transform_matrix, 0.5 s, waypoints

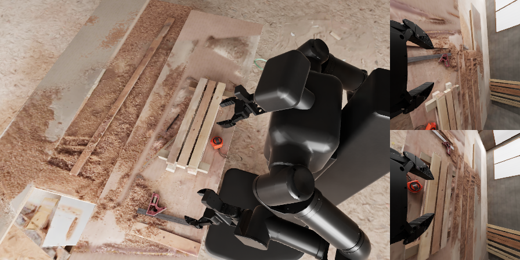R 263 -223 188, 79 12 -60, 14 -99 -3, 102. L 253 221 178, 77 -13 -63, -17 -99 0, 101. Camera 145 522 1329, 15 -48 -86, -95 -30 0
right matrix: 0.599 0.135 0.789 0.263 0.061 -0.990 0.124 -0.223 0.798 -0.026 -0.602 0.188; gripper: 0.102
left matrix: 0.619 -0.170 0.767 0.253 -0.103 -0.985 -0.135 0.221 0.779 0.004 -0.627 0.178; gripper: 0.101

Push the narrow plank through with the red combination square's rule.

right matrix: 0.877 -0.226 0.424 0.317 -0.242 -0.970 -0.016 -0.337 0.415 -0.088 -0.906 0.184; gripper: 0.075
left matrix: 0.586 -0.622 0.519 0.324 -0.598 -0.764 -0.241 0.214 0.546 -0.169 -0.820 0.136; gripper: 0.058
